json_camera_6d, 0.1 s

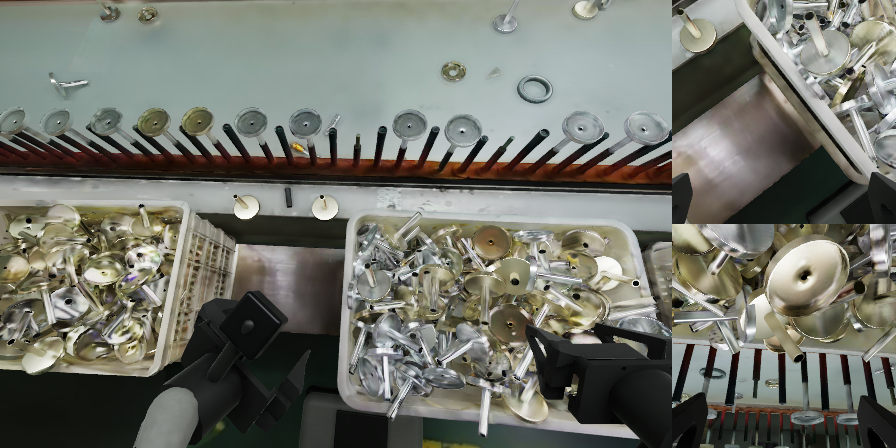R 280 133 342, 5 -24 97, -100 4 7, 79. L -76 138 360, 43 -18 89, 76 61 -24, 89. Base. Camera 651, -7 -30 -95
{"right": {"position": [0.280, 0.133, 0.342], "rotation": [0.059, 0.970, 0.236, -0.997, 0.044, 0.067], "gripper": 0.079}, "left": {"position": [-0.076, 0.138, 0.360], "rotation": [0.496, -0.774, -0.394, 0.757, 0.608, -0.241], "gripper": 0.089}, "base": [0.000, 0.000, 0.000]}

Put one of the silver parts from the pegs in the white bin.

{"right": {"position": [0.276, 0.126, 0.348], "rotation": [0.059, 0.970, 0.238, -0.997, 0.045, 0.065], "gripper": 0.080}, "left": {"position": [-0.073, 0.141, 0.362], "rotation": [0.501, -0.772, -0.391, 0.752, 0.612, -0.246], "gripper": 0.089}, "base": [0.000, 0.000, 0.000]}
